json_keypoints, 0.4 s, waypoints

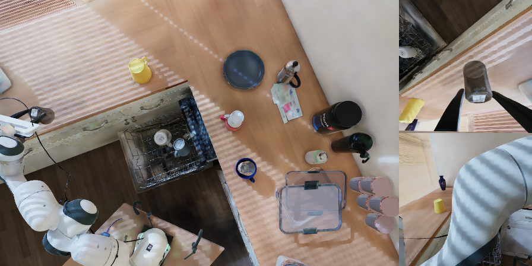R 388 759 109, 64 9 -76, -15 99 0, 65. Camera 450 -66 1333, 12 5 -99, 38 -92 0
{"arm": {"points": [311.0, 747.2, 201.1, 393.7, 716.4, 109.4, 381.3, 800.7, 109.4]}}

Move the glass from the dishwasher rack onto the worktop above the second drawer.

{"arm": {"points": [310.4, 747.0, 195.5, 390.3, 736.3, 103.9, 383.8, 780.4, 103.9]}}
